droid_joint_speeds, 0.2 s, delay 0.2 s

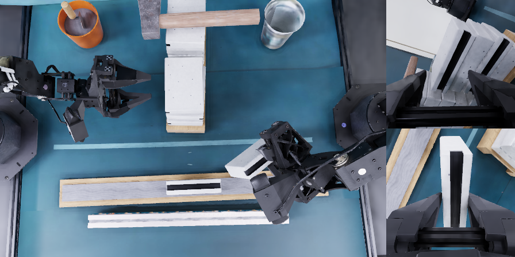R joints 30 -14 38 -25 54 10, -83 -162 156, 21 38 -90, 81 45 38, 30. L joints 25 3 64 30 -65 56, 73 82 159, -4 -100 -9, -39 9 -92, 55. Camera -156 -11 847, 20 -1 -98, -4 -100 0

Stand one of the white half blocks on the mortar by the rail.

[-0.05, 0.36, -0.27, 0.40, 0.19, 0.33, 0.74, 0.00, 0.24, -0.02, -0.06, -0.34, 0.80, 0.19]
